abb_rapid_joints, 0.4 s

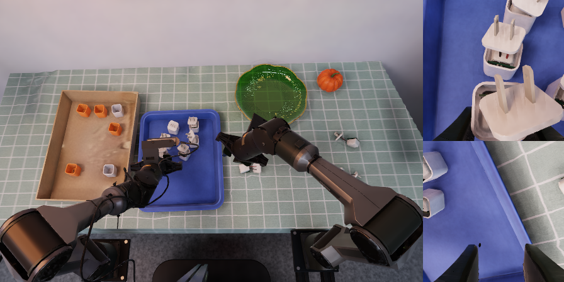R joints 35 88 -59 14 49 55, 247 -67 143, 12 32 -94, -43 -84 -34, 27. L joints -44 89 -30 -97 -21 58, 273 139 64, 59 -7 -80, -4 -100 6, 31. Camera -3 -2 900, 36 -1 -93, -4 -100 0
T_ROB_R: MoveAbsJ [35.0,88.1,-59.0,14.1,48.9,54.7], vmax, fine, tool0;
T_ROB_R: g_MoveTo 27.1;
T_ROB_L: MoveAbsJ [-44.0,89.0,-29.7,-97.0,-20.7,58.1], vmax, fine, tool0;
T_ROB_L: g_MoveTo 30.7;

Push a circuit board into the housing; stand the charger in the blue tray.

T_ROB_R: MoveAbsJ [41.4,86.3,-52.8,-6.5,48.3,28.2], vmax, fine, tool0;
T_ROB_R: g_MoveTo 34.3;
T_ROB_L: MoveAbsJ [-42.3,97.6,-31.3,-93.9,-18.0,51.5], vmax, fine, tool0;
T_ROB_L: g_MoveTo 0.0;
